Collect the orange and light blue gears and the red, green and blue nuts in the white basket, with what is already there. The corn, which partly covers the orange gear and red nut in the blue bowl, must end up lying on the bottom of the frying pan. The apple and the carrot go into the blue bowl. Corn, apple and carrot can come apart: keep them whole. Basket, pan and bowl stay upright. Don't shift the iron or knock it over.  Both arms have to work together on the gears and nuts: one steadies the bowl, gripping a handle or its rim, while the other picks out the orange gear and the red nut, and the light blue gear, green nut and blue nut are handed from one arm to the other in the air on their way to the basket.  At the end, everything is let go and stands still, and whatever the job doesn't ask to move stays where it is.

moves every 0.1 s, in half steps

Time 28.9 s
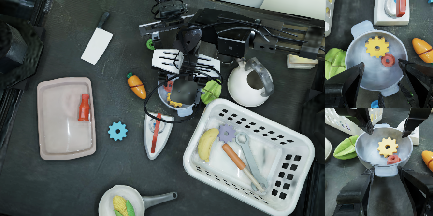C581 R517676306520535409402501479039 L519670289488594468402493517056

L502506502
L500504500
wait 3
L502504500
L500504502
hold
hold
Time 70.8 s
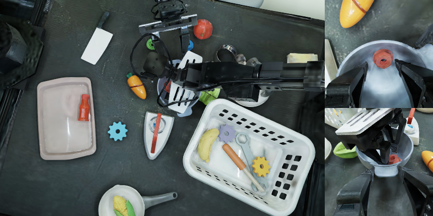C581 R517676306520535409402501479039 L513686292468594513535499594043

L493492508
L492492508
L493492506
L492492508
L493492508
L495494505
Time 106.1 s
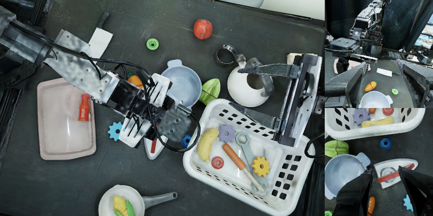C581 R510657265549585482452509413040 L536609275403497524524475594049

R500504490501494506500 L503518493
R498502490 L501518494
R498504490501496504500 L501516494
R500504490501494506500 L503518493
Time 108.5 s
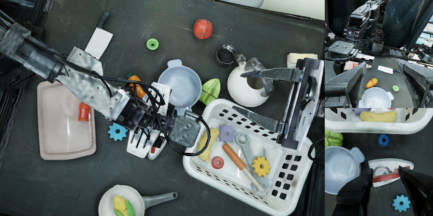C581 R510661262542590488464505407040 L537611273403499523522475594049

R507510496498496498500
R507510496
R505512497
R505514495498498500500
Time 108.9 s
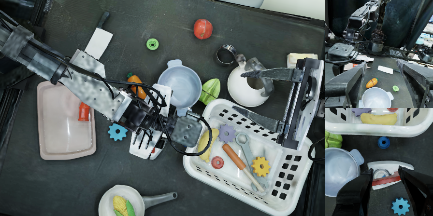C581 R511662262543589488466504406040 L537611273403499523522475594049

R505514495
R505512497498496500500
R505510495
R505510495498496498500
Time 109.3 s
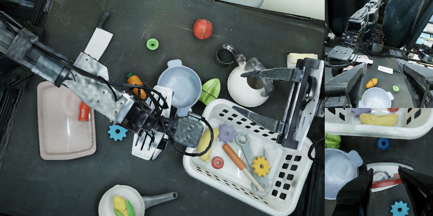C581 R512664261543589488467503406040 L537611273403499523522475594049

R505510495
R507512494500496498500
R505512495
R505512497
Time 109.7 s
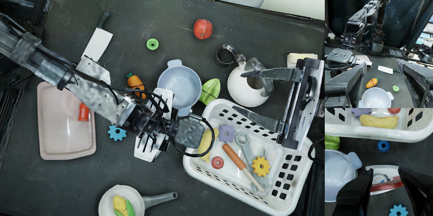C581 R513665260544589489469503405040 L537611273403499523522475594049

R507510496498498498500
R507512494
R505512497498496498500
R505510497
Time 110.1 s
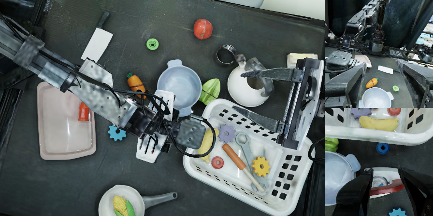C581 R514666260545588488471502404040 L537611273403499523522475594049

R505510495
R505514495500496500500
R503512497
R503510497
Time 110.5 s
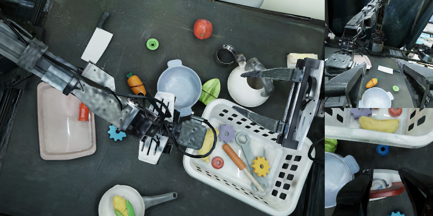C581 R515668259546588489472502404040 L537611273403499523522475594049

R505510497
R505512497
R505512497
R506512499
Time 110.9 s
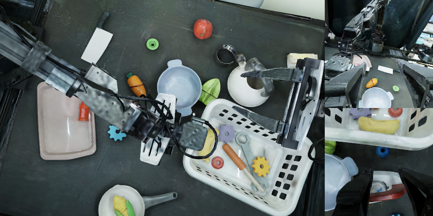C581 R516669259546588489472502404040 L537611273403499523522475594049

R506510499
R506510501
R506510499
R506512501
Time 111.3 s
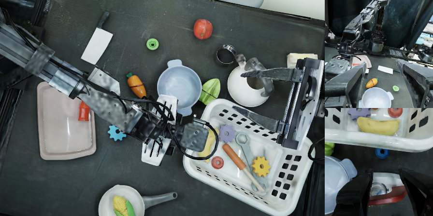C581 R516671258546588489472502404040 L537611273403499523522475594049

R506512501
R506512501
R507510503
R509510502
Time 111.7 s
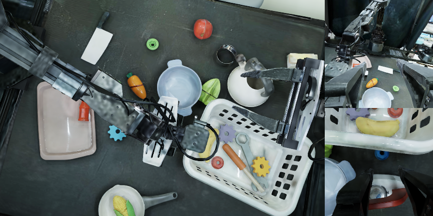C581 R517673258546588489472502404040 L537611273403499523522475594049

R509510502
R509512502
R507512505
R507508505
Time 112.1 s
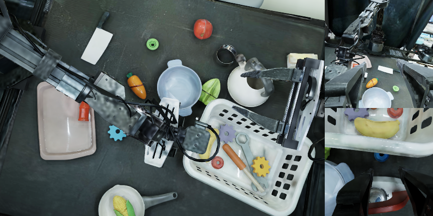C581 R518674257546588489472502404040 L537611273403499523522475594049

R507508503
R507512505
R509510504
R509510504
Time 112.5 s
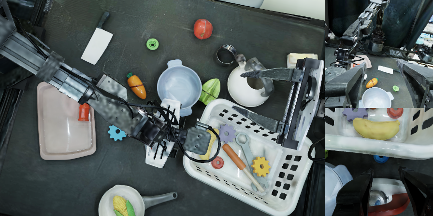C581 R518676257546588488471502404040 L537611273403499523522475594049

R509510504
R510510506
R510512508
R510512506
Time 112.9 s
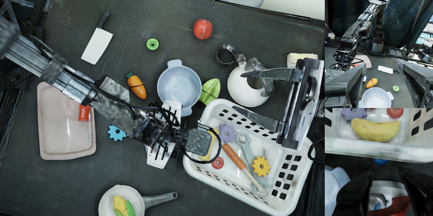C581 R519677256546588488471502404040 L537611273403499523522475594049

R510510508
R510510508
R510508508
R510510508
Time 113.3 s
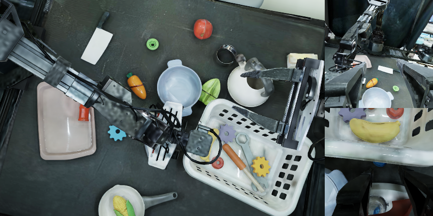C581 R520679256545588488471502404040 L537611273403499523522475594049

R510512510
R510510510
R510510510
R510510510
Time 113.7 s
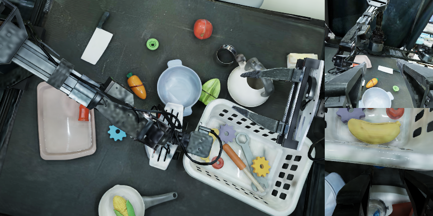C581 R520681255545588488471502404040 L537611273403499523522475594049

R510510510
R513510511
R513510511
R511510512
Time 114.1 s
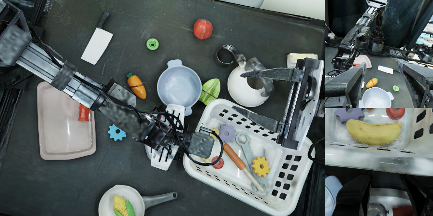C581 R521682255545588488471502404040 L537611273403499523522475594049

R511512512
R513510511
R513510511
R511510512
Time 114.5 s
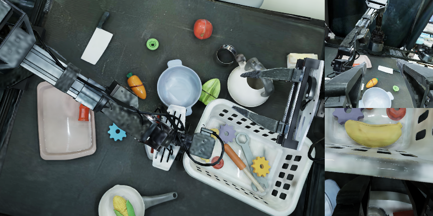C581 R522684255545588488471502404040 L537611273403499523522475594049

R511510512
R513508511
R511510512
R511508512
